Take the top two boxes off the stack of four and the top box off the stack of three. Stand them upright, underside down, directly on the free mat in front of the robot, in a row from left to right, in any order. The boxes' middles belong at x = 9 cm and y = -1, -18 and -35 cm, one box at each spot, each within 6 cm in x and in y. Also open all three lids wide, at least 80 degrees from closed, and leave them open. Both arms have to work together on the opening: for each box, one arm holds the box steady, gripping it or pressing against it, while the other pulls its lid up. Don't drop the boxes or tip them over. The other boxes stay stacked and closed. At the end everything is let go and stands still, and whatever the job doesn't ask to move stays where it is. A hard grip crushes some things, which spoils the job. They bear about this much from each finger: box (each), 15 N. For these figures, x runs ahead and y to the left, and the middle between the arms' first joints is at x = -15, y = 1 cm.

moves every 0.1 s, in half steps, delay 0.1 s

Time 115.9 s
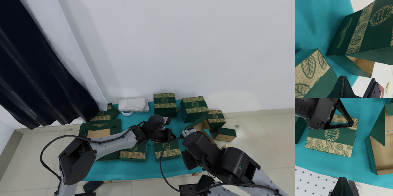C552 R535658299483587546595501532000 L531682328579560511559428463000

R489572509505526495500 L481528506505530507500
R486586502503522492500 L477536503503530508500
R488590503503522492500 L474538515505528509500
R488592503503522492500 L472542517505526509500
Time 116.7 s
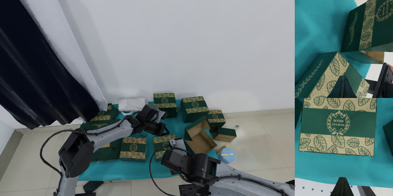C552 R527680297488588546598502521000 L524683332577564500554435446000

R502556504507512493500 L483538506499516506500
R506552503507512491500 L483538508497514506500
R508544503507510491500 L487536507497514506500
R509534505507510491500 L492534503498512504500
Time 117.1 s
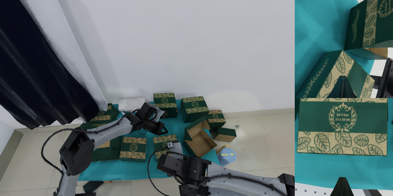C552 R524686297489588546598503518000 L522684334576565497552437442000

R511532507507508491500 L492534501496510504500
R511530507507506491500 L492534499496510504500
R511530505507506491500 L490536501493508505500
R511530505509506491500 L490536501493508505500
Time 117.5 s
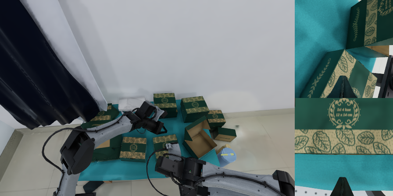C552 R523689296491589545599502516000 L521684334576565496550438440000

R511532505509506491500 L490536501493508505500
R513526506509506491500 L492534501494506503500
R515520508507504491500 L494534499494506503500
R517516508509504491500 L496534498494506503500
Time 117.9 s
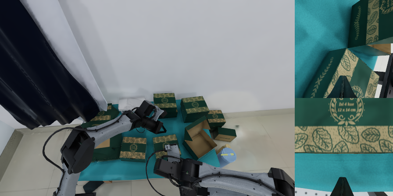C552 R522692296491589545599502515000 L520684335575566495550438439000

R517516508509504491500 L496534498494504503500
R517516508509504491500 L496534498491504505500
R517514508507502491500 L494530497494502503500
R513510508507502493500 L496516498
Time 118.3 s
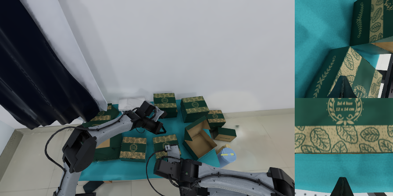C552 R524693296493588547599500514000 L520688334574567492550438440000

R507504507505502495500 L498504498
R505502505
hold
L498504498
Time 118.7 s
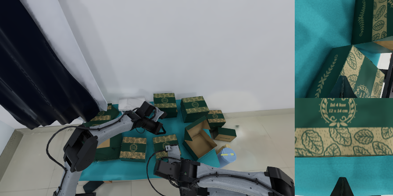C552 R525693297496587549599498514000 L520688335574566492549437439000

L498506498
L496506498
L496504498
L498502498
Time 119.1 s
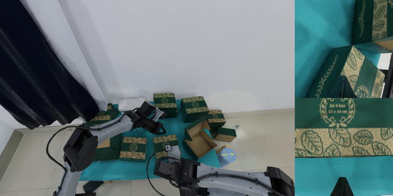C552 R525693297496587549599497513000 L520688334574567492549437440000

hold
hold
R498506498 L500502504504496498500
R496510498 L499506506508492497500
R492514499 L499512510513486495500
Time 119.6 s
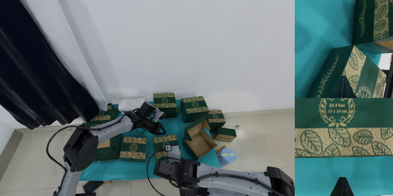C552 R525694297496587549599497513000 L520690335575565493548438438000

R490518499 L498510514517482494500
R492514503 L499504508515484496500
R495508507 L500498504510486497500
R495504505 L502484504506490497500
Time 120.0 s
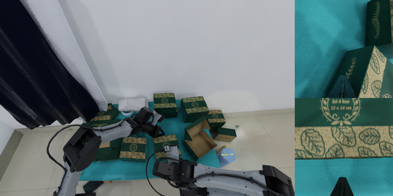C552 R523696297495587549599498513000 L519698337577564502551441438000

R497502512 L505478493504494498500
R498502516 L508476485
R498502514 L508476485
R499502510 L510478481
